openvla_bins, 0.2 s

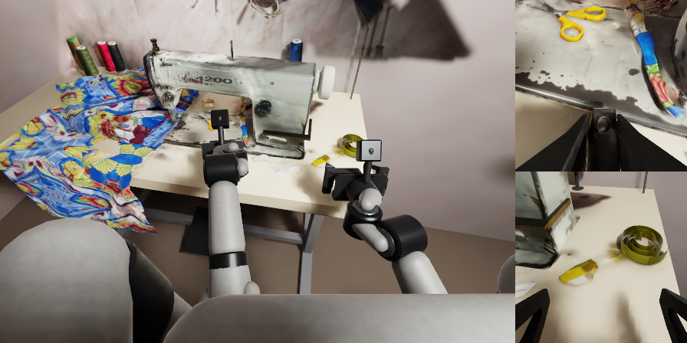R 213 -10 610, 0 -50 86, 100 0 0, 89. L -90 -63 714, -6 -25 97, 100 -7 5, 24. Base. Camera 494, 0 -70 -72

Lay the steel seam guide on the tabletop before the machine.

128 128 128 128 128 128 253 127 124 123 130 128 128 54 128 128 128
